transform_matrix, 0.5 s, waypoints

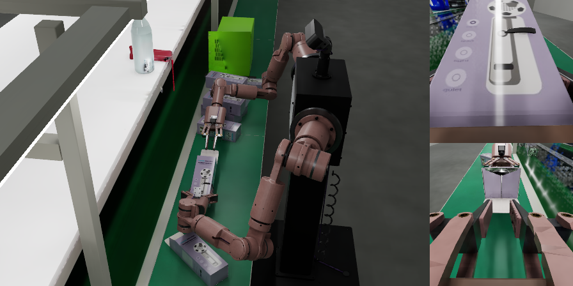R 359 -103 130, 1 90 -44, 100 -1 0, 25. L 361 111 66, -1 -95 -31, -100 1 0, 78. Camera 114 1551 1291, 11 -82 -56, -99 -14 0
right matrix: 0.005 1.000 0.011 0.359 0.444 -0.012 0.896 -0.103 0.896 0.001 -0.444 0.130; gripper: 0.025
left matrix: -0.001 -1.000 -0.012 0.361 -0.311 0.012 -0.950 0.111 0.950 0.003 -0.311 0.066; gripper: 0.078

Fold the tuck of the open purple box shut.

right matrix: 0.009 1.000 0.012 0.359 0.456 -0.015 0.890 -0.097 0.890 -0.002 -0.456 0.131; gripper: 0.024
left matrix: -0.005 -1.000 -0.010 0.362 -0.322 0.011 -0.947 0.110 0.947 -0.001 -0.322 0.068; gripper: 0.074
